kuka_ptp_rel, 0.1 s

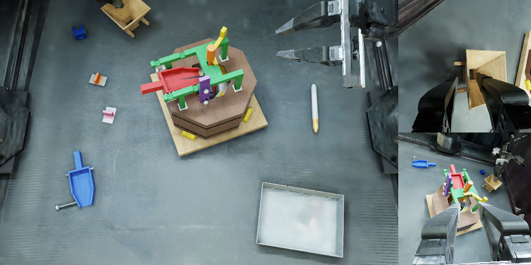R joints -10 -42 48 6 18 -25, 47 -131 282, 11 90 -43, 95 3 30, 26. L joints 66 12 32 -60 41 57, 310 195 55, 4 -65 -76, -62 -61 49, 28. Camera -247 -8 722, 33 1 -94, 0 -100 0

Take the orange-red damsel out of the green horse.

R: PTP_REL {A1 -2.75, A2 3.01, A3 -3.36, A4 4.34, A5 4.48, A6 -6.71}
R: GRIP(26.0)
L: PTP_REL {A1 -0.12, A2 -3.13, A3 1.28, A4 1.54, A5 -0.22, A6 -1.19}
L: GRIP(33.6)
